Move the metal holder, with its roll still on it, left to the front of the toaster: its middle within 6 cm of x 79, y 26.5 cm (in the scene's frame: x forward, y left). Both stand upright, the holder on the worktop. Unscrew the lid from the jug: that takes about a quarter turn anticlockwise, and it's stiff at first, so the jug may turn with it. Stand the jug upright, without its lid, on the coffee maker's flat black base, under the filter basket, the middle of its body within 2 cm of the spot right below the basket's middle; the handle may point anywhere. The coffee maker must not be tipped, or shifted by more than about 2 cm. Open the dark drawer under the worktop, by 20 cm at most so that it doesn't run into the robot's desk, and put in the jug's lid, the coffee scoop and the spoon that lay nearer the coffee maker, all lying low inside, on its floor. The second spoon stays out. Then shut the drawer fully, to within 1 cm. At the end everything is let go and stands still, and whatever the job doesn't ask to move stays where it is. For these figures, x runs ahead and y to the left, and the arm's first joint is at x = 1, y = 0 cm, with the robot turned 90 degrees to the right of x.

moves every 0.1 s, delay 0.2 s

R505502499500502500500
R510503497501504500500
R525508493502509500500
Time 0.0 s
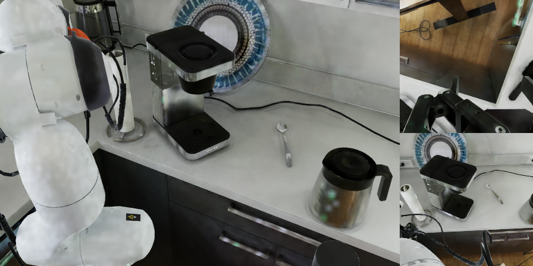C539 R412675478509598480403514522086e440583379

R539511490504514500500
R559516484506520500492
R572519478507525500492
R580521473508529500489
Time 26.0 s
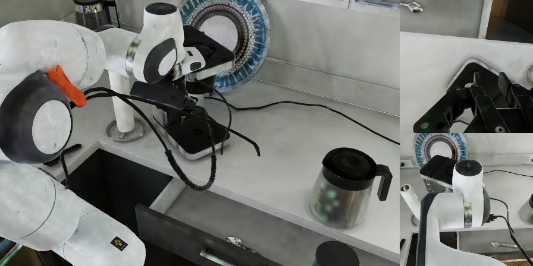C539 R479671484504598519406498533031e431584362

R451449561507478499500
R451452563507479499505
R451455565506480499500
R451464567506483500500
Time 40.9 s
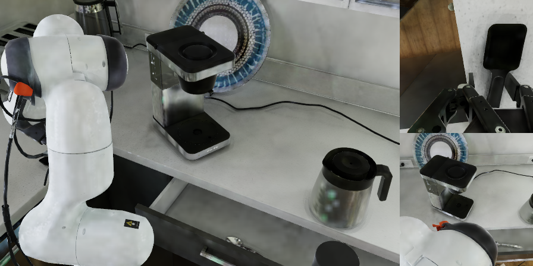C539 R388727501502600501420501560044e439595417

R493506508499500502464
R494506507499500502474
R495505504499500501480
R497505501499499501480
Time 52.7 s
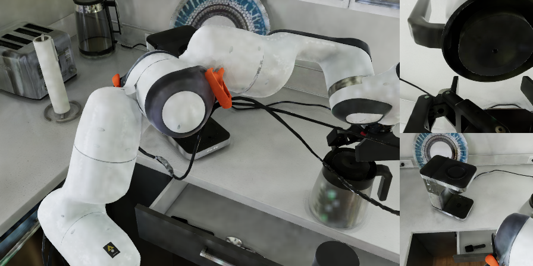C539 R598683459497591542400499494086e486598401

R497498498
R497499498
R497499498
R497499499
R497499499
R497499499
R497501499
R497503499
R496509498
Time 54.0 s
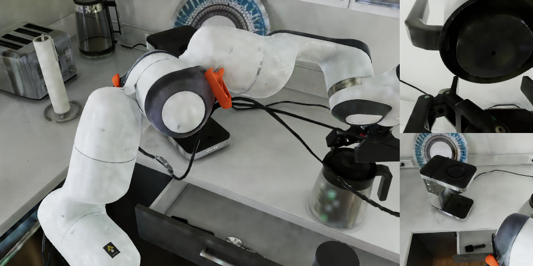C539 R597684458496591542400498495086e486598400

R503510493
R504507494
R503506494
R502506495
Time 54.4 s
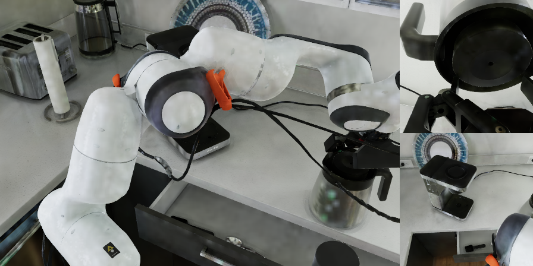C539 R597686457495591542400498494086e486598400

R502505496
R501505497
R501505497
R501505497
R501505497
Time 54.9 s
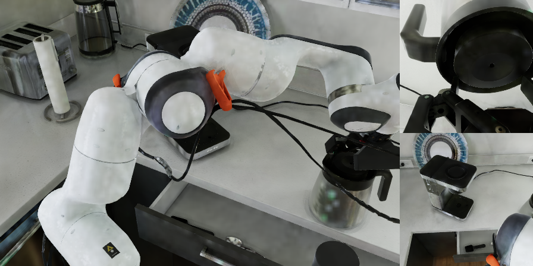C539 R597687456496591542400498494086e486598400

R500503499
R500503499
R500503499
R500503499
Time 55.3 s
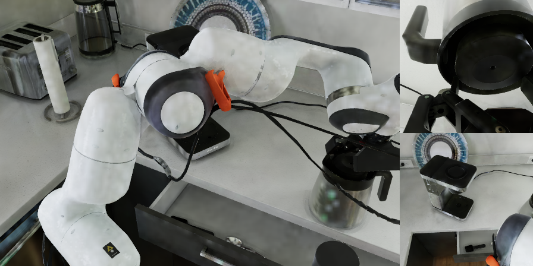C539 R597687456497590542400499495086e486598400

R500503499
R500503499
R500503499
R500503499
R500503499
R500503499
R500503500
R500503502
R500504502
R500504502
R501505500
R501506498
R501506498
R501506498
R502505498
R502505498
R502505498
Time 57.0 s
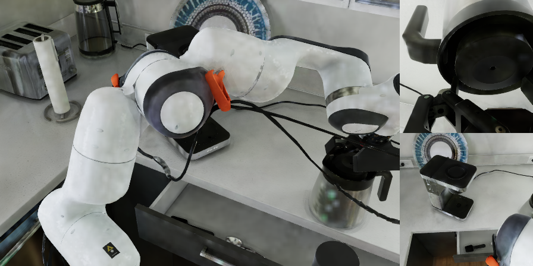C539 R597687456498590543400500494087e486598400

R502505498
R502505498
R502505498
R502505498
R502505498
R502505498
R502505498
R502505498
R501505500
R501505502
R502506502
R502506502
R503507500
R503508498
R503508498
R503507498
R503507498
R503507498
R503507498
R503507498
R503507498
R503507498
R503507498
R503507498
R503507498
R503507498
R503507498
R503507500
R503507502
R503507505
R503506508
R503506509
R503506509
R503506508
R503506507
R503506504
R503505500
R504501497
R505498495
R505498495
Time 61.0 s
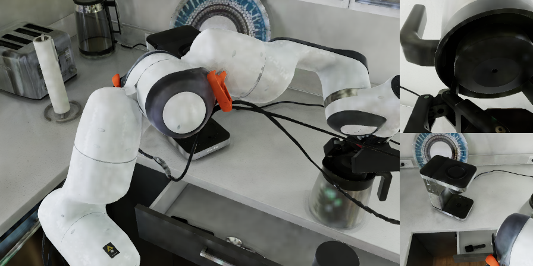C539 R597689457497591542400500494086e486598400

R505498495
R504498495
R504498495
R504498495
R504498496
R504498496
R503498497
R502498499
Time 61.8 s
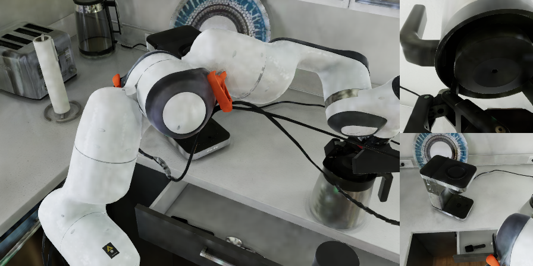C539 R597689456497591542400500494086e486598400

R502498500
R501498501
R501498501
R501498501
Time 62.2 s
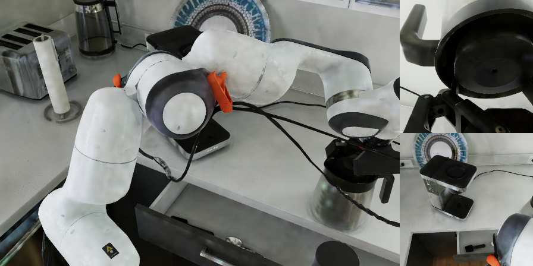C539 R598689455498591542400500495086e486598400

R501498501
R501498502
R501498502
R501498502
R501498502
R501498502
R501498502
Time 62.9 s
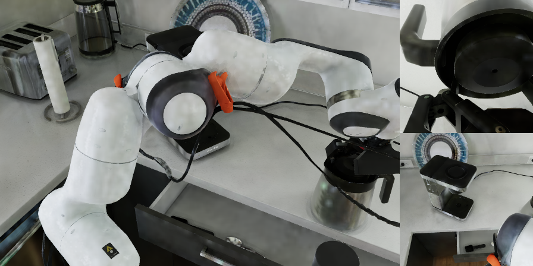C539 R598689455497591542400499495086e487599400

R501497501
R501496501
R501495500
R500494500
R500495500
R499496499
R499497499
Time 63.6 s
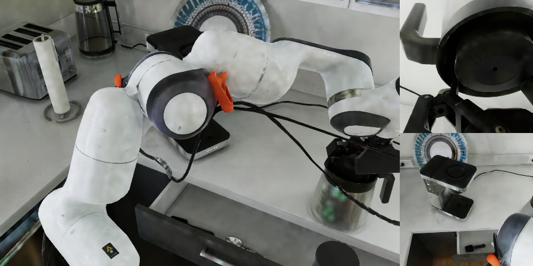C539 R598689455497591542400499494086e487599400

R499497499
R499497499
R499497499
R499497499
R499498499
R498498499
R498498499
R498498499
R498498500
R498499500
R498499500
R498500500
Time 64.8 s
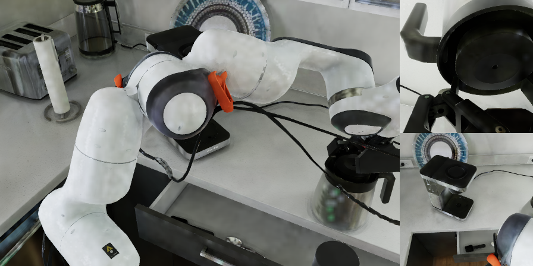C539 R599688455497591542400500495086e487599400

R498501500
R498502500
R498502501
R498502500
R498503499
R498504498
R498504498
R498503498
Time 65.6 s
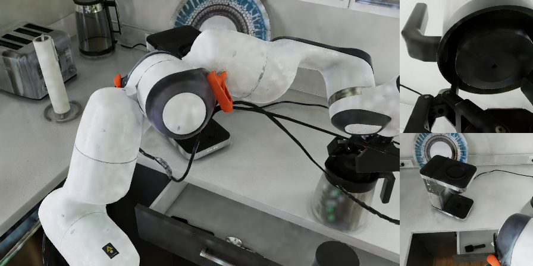C539 R599687455497591542400500495086e487598400

R499502499
R499502499
R499502499
R499502499
R499502499
R499502499
R499502499
R499502499
R499502499
hold
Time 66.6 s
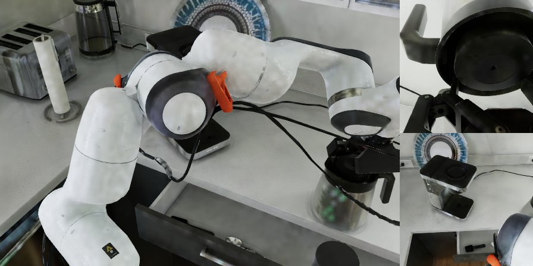C539 R598688454497591542400499495086e487598400

hold
hold
hold
hold
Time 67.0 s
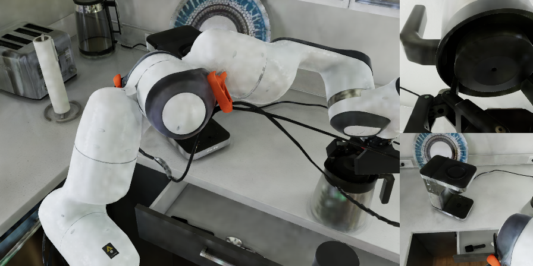C539 R598688454497591542400499495086e486598400

hold
R501500501500500499460
R501500501500500499460
R501500501500500499460
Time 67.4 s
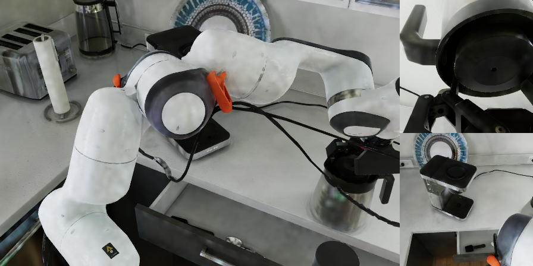C539 R598688454497591542400499495086e486598400

hold
R502500501500502500490
R503500502500505500490
R505500502500513500490
R508499503500520501490
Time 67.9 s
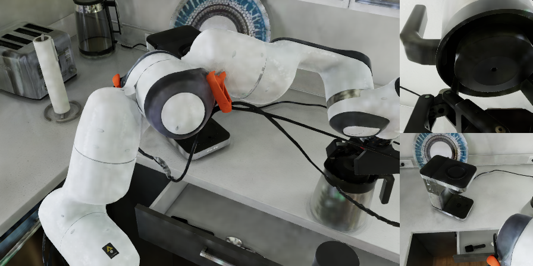C539 R598688454498591542400500495085e486598400

R509499503500526501490
R509499503500528501490
R509499502500530501490
R509499501500531501490
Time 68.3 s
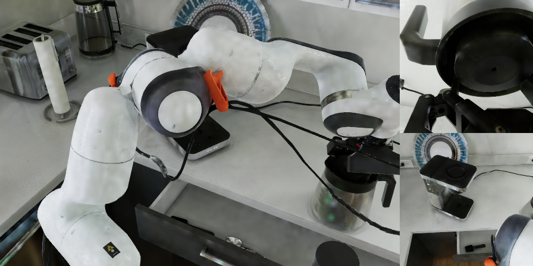C539 R600688455505591542401500512085e484597400

R508499500500531502490
R508500498500531502490
R507500497500531502490
R507500496500531502490
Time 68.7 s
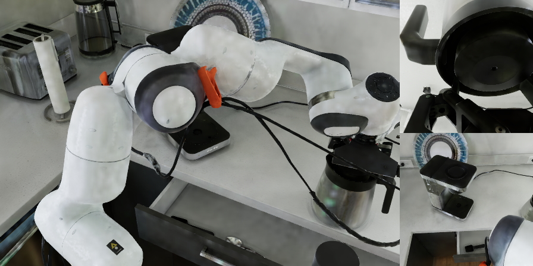C539 R603688456518590539408500540084e481596401

R506500495500531502490
R506500494500531502490
R506501494499531502490
R506501494499531502490
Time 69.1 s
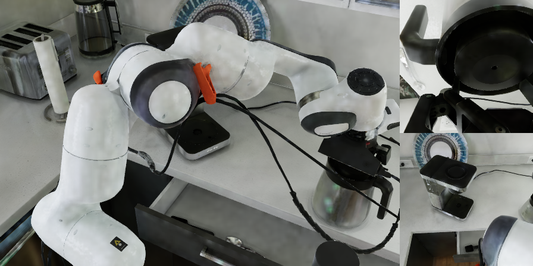C539 R606688455528590533424500565083e479595402

R506501494500531502490
R508502495500531501460
R508504495499531502460
R507507494498531502460
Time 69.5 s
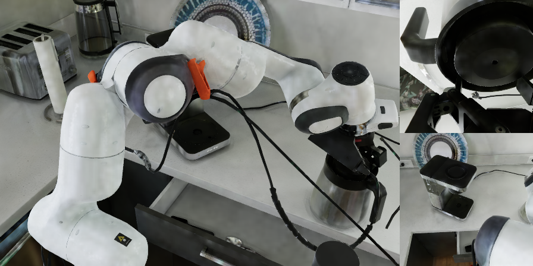C539 R607687454536590524446499584073e476595405

R506509494498530502460
R506509495498530502460
R506510496497524502460
R504511498497520502466
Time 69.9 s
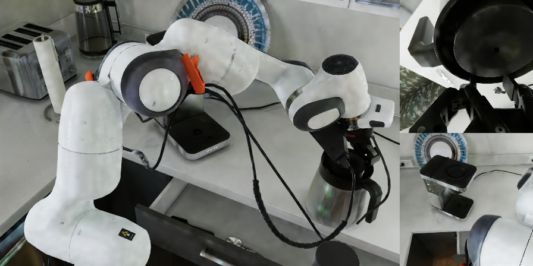C539 R609686452541590515472497596039e474596408

R503512501497513503474
R501512501496509503484
R501512499496506503493
R502512497496505503500
